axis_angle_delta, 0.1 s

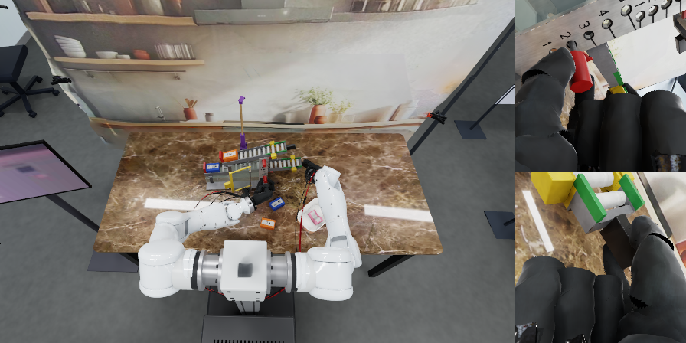R 604 -257 110, 94 33 -2, 0 7 100, 22, tips 12 -125 206, 16 -160 190, -24 -127 100, -12 -128 91, 9 -120 81. L 516 -60 80, 98 -2 -19, 2 -97 25, 15, tips -16 130 201, -10 148 190, -28 125 101, -16 123 93, 2 118 87. Camera -164 -33 1264, 53 1 -85, 3 -100 0

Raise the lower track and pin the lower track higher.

right position: 0.0 0.0 0.0; rotation: 0.11 -0.99 0.02 0.2; gripper: 0.0; thumb: 0.0 0.0 0.0
left position: 1.1 0.2 0.2; rotation: -0.48 -0.30 0.82 0.7; gripper: 0.0; thumb: 0.0 0.0 0.0; index: 0.0 0.0 0.0; ring: 0.0 0.0 0.0; little: 0.0 0.0 0.0
